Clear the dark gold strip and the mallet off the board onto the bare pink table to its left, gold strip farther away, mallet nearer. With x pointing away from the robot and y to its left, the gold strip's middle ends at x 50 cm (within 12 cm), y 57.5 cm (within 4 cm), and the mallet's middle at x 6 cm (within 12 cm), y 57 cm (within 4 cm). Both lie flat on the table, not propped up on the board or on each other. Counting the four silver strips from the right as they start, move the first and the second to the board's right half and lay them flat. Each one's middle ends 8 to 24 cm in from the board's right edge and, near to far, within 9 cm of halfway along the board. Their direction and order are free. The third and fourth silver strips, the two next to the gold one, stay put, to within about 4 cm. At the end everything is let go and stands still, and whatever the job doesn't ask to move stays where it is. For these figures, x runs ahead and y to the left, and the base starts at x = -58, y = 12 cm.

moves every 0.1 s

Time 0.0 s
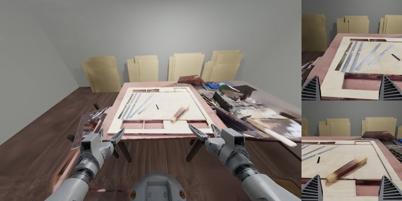C538 R573612330498534594600502501119e554563168 L442615328497537593600499503119e463564167 E500539

B505500499
B510500500
B515500500
B518500500
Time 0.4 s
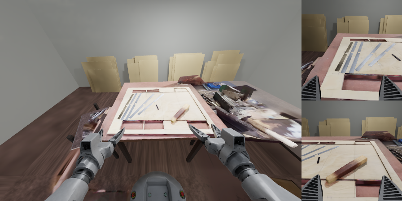C538 R573612330498534594600502501119e554563168 L442615328497537593600499503119e463564167 E500539

B520499500
B521499500
B521499500
B522499500
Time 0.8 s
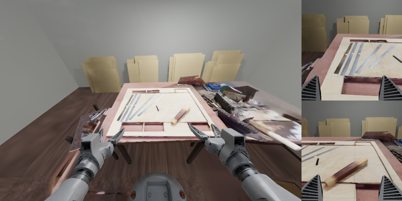C538 R569606332499534594600502501119e550557170 L438609330497537593600499503119e459558169 E500539

B522499500
B522499500
B521499500
B521499500
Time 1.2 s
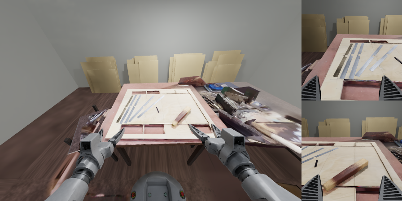C537 R571606330497534594600502502119e555557168 L441609327496537593600499505119e464558166 E500539

B521499500
B521498500
B522498500
B522498500
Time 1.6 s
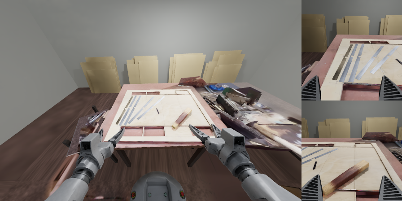C538 R570606326499534594600502501119e551557165 L439609325497537593600499503119e460558163 E500539

B522498500
B522498500
B521498500
B521498500
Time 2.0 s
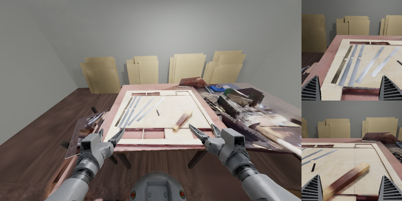C538 R569607325499534594600502500119e550558164 L439610324497537593600499503119e459559163 E500539

B521498500
B521498500
B521498500
B522498500
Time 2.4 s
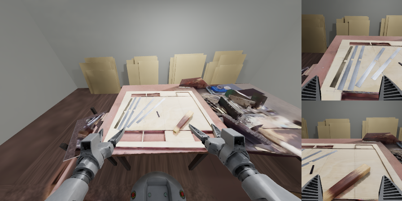C539 R573611321499534594600502500119e553562159 L442614320498537593600499503119e462562159 E500539

B522498500
B522498500
B522498500
B521497500
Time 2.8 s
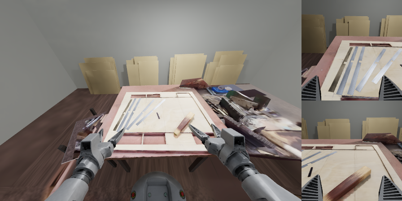C538 R568611325499534594600502500119e549562163 L438614324498537593600499503119e458563162 E500539

B521497500
B521497500
B521498500
B522498500
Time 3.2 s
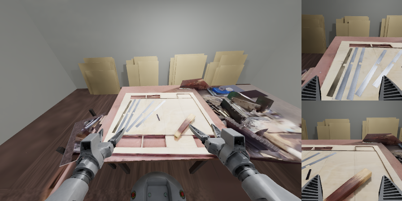C538 R570608329498534594600502501119e553559167 L440611326496537593600499504119e462560165 E500539

B522498500
B522498500
B522498500
B521498500
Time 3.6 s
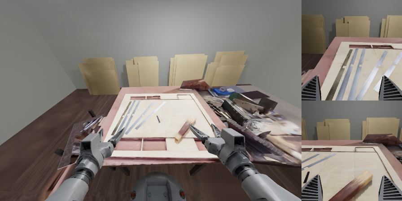C538 R570609325499534594600502500119e551560163 L440612324498537593600499503119e460560162 E500539

B521498500
B521498500
B521498500
B521498500
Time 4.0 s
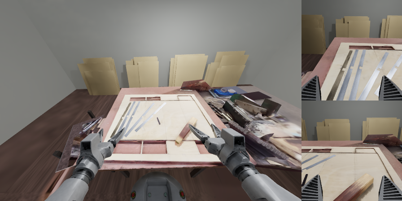C538 R571608329498534594600502501119e553559167 L440611326497537593600499504119e462560165 E500539

B522497500
B522497500
B522497500
B522498500
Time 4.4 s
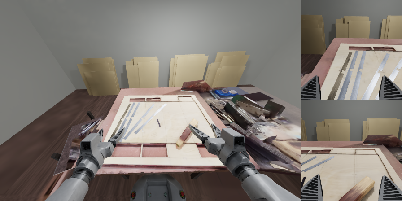C538 R571611328499534594600502500119e552562166 L440614327497537593600499503119e460562166 E500539

B516498500
B511498500
B507498500
hold
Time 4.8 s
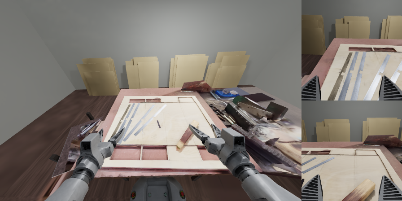C538 R569609327498534594600502502119e552560165 L439612324496537593600499504119e461561163 E500539

hold
hold
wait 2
R503500500 L507502500500501500500
R507500500 L514503500499503500500
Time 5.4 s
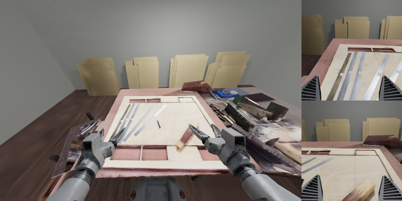C538 R570609327498534594600502502119e553560165 L441612324497537593600499503119e460561163 E500539

R514500500 L528507499498506501481e470499496
R520501500 L541510499497508501481e461501498
R525502499e511509502 L556514498496511501473
R529502499e515510503 L561516498496512502482
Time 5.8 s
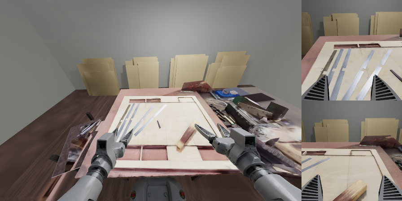C538 R579608327498534594600502501119e555563167 L459615325508541591600500491083e450563163 E500539

R529502499 L563516499497512502493
R529502500 L564516499496512502500
R530502500 L564515499496512502500
R531502500 L563514501497512502500
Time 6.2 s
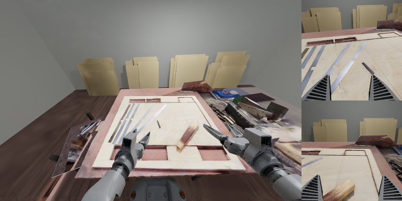C538 R592609327498534594600502502119e560568169 L486621325522545586597501474079e446573170 E500539

R531502500 L563515501497512502500
R531501500e521510505 L563515501497512502500
R530501500e522509505 L563515502497512502500
R530501501 L563514502497512502500
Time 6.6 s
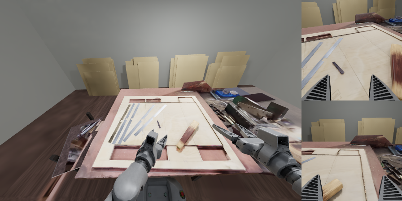C538 R605609327498534594600502501119e567572171 L513627325536550579591501458079e448587182 E500539

R531501501 L563513503497512502500
R518501501e511507505 L535508504498507501500e509522528
R518501500 L535508504498507501500
R513501500e508504504 L526507501499505501500e504515523
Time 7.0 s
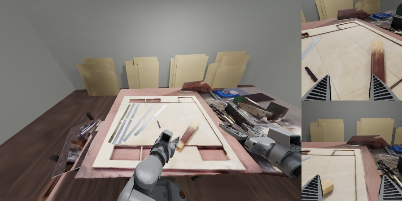C538 R614609327498534594600502502119e573575173 L531631326544553572585501447079e452597194 E500539

R518501500 L535508502499506501500
R525500500 L552512500497509502500
R518501500e511505505 L535507502498507501500e512515532
R514501501 L527505505499505501500
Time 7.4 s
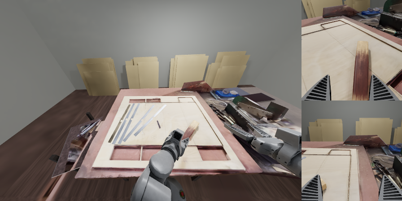C538 R621609327498534594600502502119e577576175 L547634326551555566579500439079e457602206 E500539

R519500500 L536509502498507501500
R517500500 L534507501498506501500
R510500501 L521503502499504501500
R505500501 L510502501
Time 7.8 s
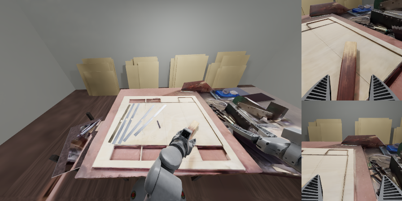C538 R627609327498534594600502502119e580577177 L558636326555557561575499433079e461605214 E500539

R502500500 L502501502
hold
hold
L500502499
L500502499
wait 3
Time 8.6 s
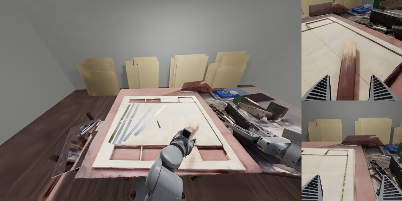C538 R627609327498534594600502502119e580578177 L558637326555558561574500433079e461605215 E500539

hold
L502503503
L504505506
L508509513501501500500
L512511518501503499500
